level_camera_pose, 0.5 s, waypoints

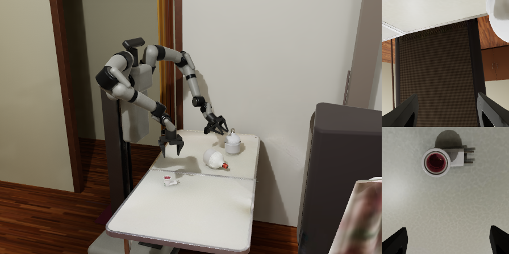R -98 730 1601, 0 100 -1, 94 0 35, 69. L 197 735 1930, 66 59 -47, 61 -6 79, 50. Camera 914, 0 34 94, 100 0 0
R475682650500600499594500535069 L549684732566559453561494579050

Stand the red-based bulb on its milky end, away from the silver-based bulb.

R470693654500600500558500582070 L545688703527593477569498572049
